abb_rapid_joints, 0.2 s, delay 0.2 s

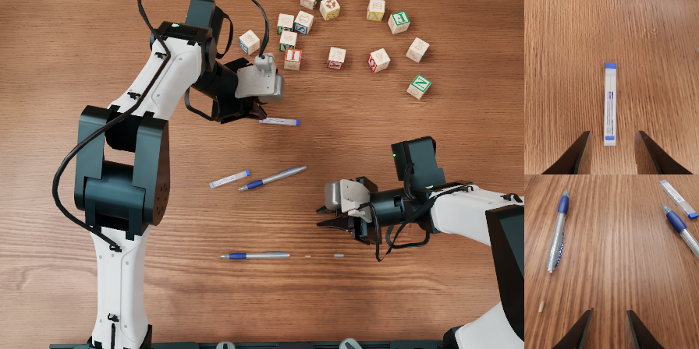R joints 13 100 33 -4 -56 -67, 235 -58 43, 0 84 -55, 100 -1 -2, 21. L joints -14 134 105 -54 38 80, 436 49 58, -5 -63 -78, -100 8 0, 29. Camera 30 54 898, 32 -1 -95, -1 -100 0
T_ROB_R: MoveAbsJ [12.9,100.0,33.1,-4.4,-55.9,-67.1], vmax, fine, tool0;
T_ROB_R: g_MoveTo 21.5;
T_ROB_L: MoveAbsJ [-13.6,134.1,104.8,-54.4,38.2,80.0], vmax, fine, tool0;
T_ROB_L: g_MoveTo 29.0;

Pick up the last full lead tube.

T_ROB_R: MoveAbsJ [12.9,100.0,33.0,-4.4,-55.9,-67.1], vmax, fine, tool0;
T_ROB_R: g_MoveTo 21.6;
T_ROB_L: MoveAbsJ [-13.2,136.7,106.4,-55.0,39.0,81.1], vmax, fine, tool0;
T_ROB_L: g_MoveTo 30.3;
